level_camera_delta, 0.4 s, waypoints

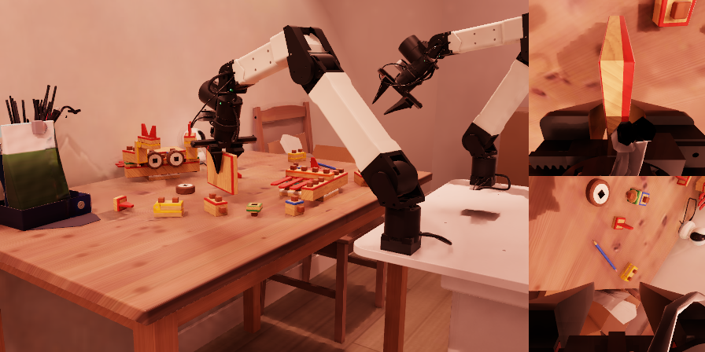R 350 118 1541, -62 71 33, -76 -65 -2, 47. L -109 254 1265, -15 94 29, -88 0 -47, 15. Camera 334, 0 21 98, 100 0 0

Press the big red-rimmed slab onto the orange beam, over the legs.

R500500500500500500501 L473451379499503500485
